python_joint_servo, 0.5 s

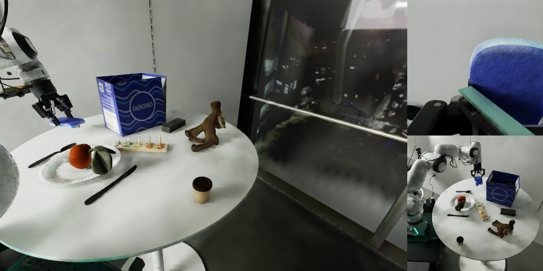R joints 56 43 -6 -72 -14 101 131, 482 492 63, 9 -36 -93, 97 25 0, 63. Camera 34 -317 374, 83 33 -44, 39 -92 4
arm.servo_j([0.971, 0.747, -0.099, -1.259, -0.250, 1.771, 2.288])
arm.gripper.move(0.063)

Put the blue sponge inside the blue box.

arm.servo_j([0.972, 0.771, -0.098, -1.218, -0.250, 1.746, 2.288])
arm.gripper.move(0.023)
